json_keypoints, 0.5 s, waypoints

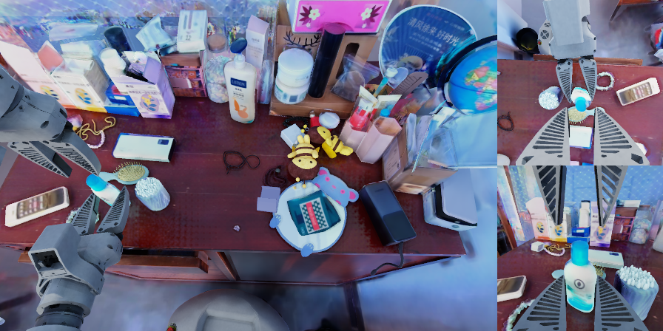R 467 249 52, 89 25 -37, 27 -96 -1, 52. L 475 252 164, 0 0 -100, -16 99 0, 46. Base. Camera 303 -86 567, 47 7 -88, 13 -99 -1
{"right": {"points": [359.9, 218.3, 96.3, 457.3, 283.4, 51.9, 476.7, 214.3, 51.4]}, "left": {"points": [474.4, 252.2, 283.7, 469.2, 284.6, 163.6, 480.0, 219.6, 163.7]}, "base": [0.0, 0.0, 0.000]}

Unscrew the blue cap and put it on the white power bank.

{"right": {"points": [359.9, 218.4, 96.3, 461.7, 267.6, 51.8, 472.3, 230.1, 51.5]}, "left": {"points": [474.0, 251.5, 244.9, 468.8, 283.3, 124.7, 479.8, 218.4, 125.0]}, "base": [-0.2, 0.2, 0.000]}
